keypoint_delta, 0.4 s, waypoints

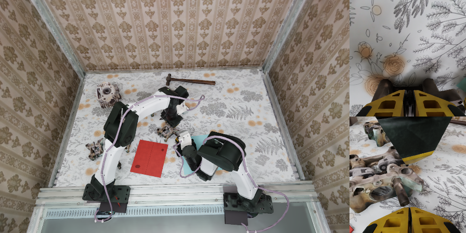R -1 918 433, -39 31 86, 91 0 42, 0. L -34 900 506, 4 100 3, 69 0 -72, 6. Camera 946, -2 85 52, 100 3 0

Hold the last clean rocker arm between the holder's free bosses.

L501504501490500500500499492
